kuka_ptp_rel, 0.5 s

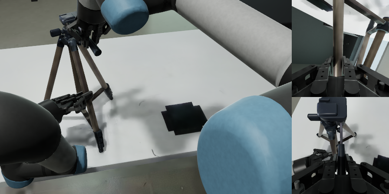R joints -162 -65 63 -114 -90 -1, 686 123 378, 40 14 -91, 34 -94 0, 16. L joints -183 -43 102 -229 -137 167, 692 160 191, 62 -78 -11, 71 62 -35, 19. Camera -65 107 804, 75 -13 -64, -17 -99 0

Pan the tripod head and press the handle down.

R: PTP_REL {A1 4.85, A2 2.26, A3 -3.21, A4 2.49, A5 -8.49, A6 18.82}
R: GRIP(0.0)
L: PTP_REL {A1 0.00, A2 0.00, A3 0.01, A4 0.00, A5 -0.06, A6 0.00}
L: GRIP(0.0)
